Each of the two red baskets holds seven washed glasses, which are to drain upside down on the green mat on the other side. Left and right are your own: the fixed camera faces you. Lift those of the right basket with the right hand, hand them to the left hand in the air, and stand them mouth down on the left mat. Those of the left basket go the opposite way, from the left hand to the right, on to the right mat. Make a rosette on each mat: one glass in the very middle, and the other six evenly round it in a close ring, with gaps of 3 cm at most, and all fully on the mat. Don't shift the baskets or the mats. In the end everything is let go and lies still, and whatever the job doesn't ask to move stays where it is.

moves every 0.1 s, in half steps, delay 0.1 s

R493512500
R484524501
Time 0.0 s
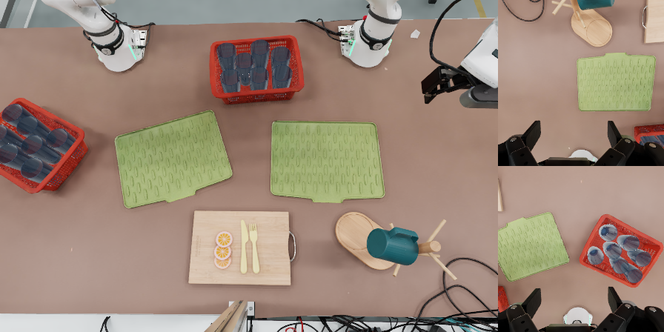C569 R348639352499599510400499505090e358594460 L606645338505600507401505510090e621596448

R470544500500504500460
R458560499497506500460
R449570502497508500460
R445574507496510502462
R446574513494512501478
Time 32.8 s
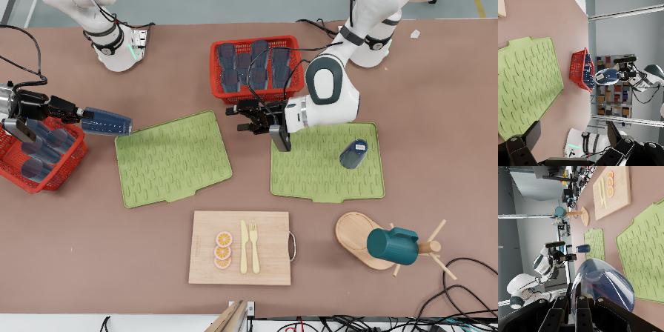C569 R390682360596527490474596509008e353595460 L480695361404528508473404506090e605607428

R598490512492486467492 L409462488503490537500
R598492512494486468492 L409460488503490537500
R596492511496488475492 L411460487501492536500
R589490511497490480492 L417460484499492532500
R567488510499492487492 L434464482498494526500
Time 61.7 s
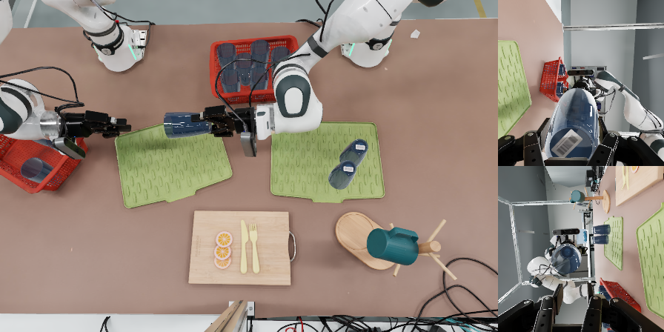C569 R404699362600506498494600504036e355603438 L458691357400509502491400502066e598618417

R419496512508514540500 L628502539490512466490
R420496518508516540500 L627506536489510465490
R419498522509516539500 L628510535490510463490
R419500525509518539500 L628512535488510462490
R419502525507518538500 L628514535488508462490
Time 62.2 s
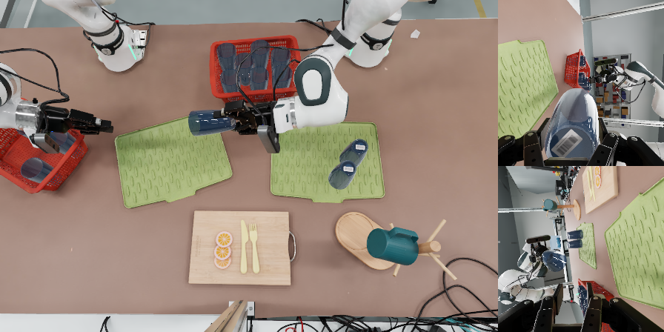C569 R391700362595531495470595511036e354598449 L475693359405529508471405510066e604608426

R419504525507518538500 L628514535490508463490
R421504526507516538500 L627514536490508463490
R419502525507516538500 L629516537490508463490
R419502525507516538500 L629516537490508463490
R419502525507518538500 L629516537490510463490
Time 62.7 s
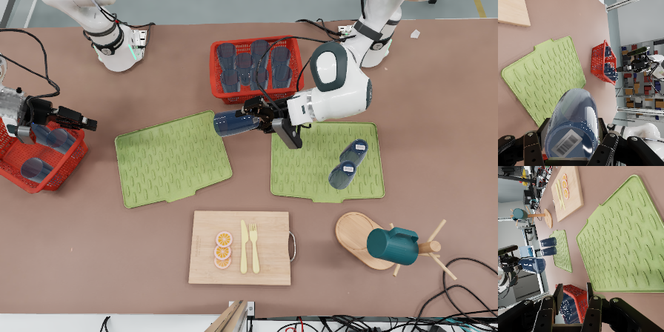C569 R377703364584553492449584519036e353595460 L493697360415551511452415520066e608602436

R419502525507518538500 L629516537492510464490
R421502526506516536500 L629514537492510464490
R422502525506516536500 L629514540493510465490
R423504523506516536500 L630516543493510465490
R423504523507516538500 L630516546494510464490
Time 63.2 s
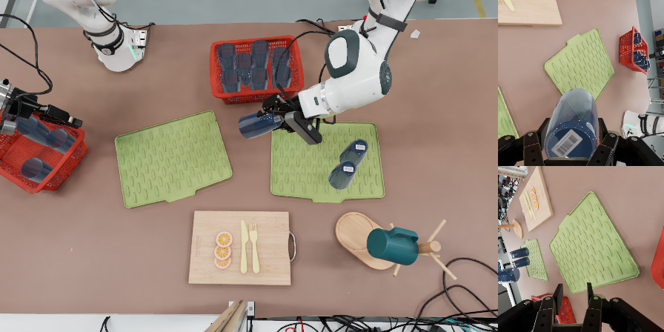C569 R363705367569572491432568528036e353593469 L510700361429570511435430530066e611598444

R425504524506516539500 L632516547494510464490
R425504524506514539500 L632516547494508464490
R425502524504514538500 L632516547494508464490
R425502524504514538500 L632518547494508464490
R423504523504514538500 L632518547496510462490
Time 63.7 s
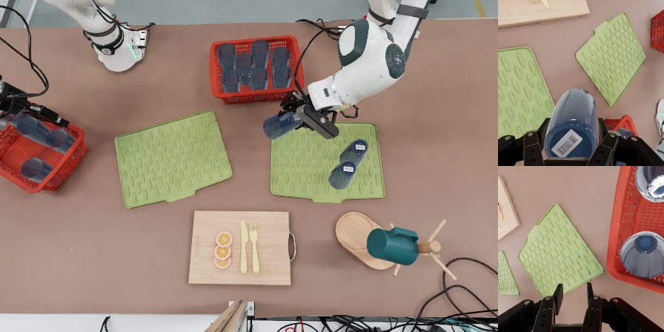C569 R349707369549587493420548536036e355593474 L528703362447584509424448539066e613596452

R425504524504514538500 L633518548496510462490
R425504524504514538500 L633518548496508462490
R425504524504514538500 L633520548496508462490
R425502524504514538500 L636520548494508461490
R425502524503514537500 L633524548494508461490
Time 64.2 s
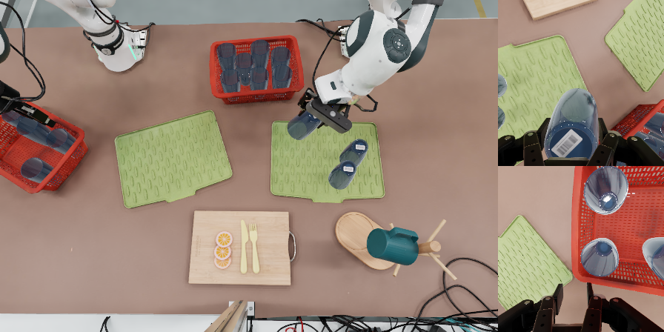C569 R335709372526597497413525543036e356593476 L545706364468594506418469548066e614594458

R425502524504514535500 L633528548494506461490
R425502524504512532500 L631538549496506462490
R425502524503510530500 L626546548496506462490
R426506523501508523500 L616560545496504468490
R426510523498506516500 L606570541496504472490
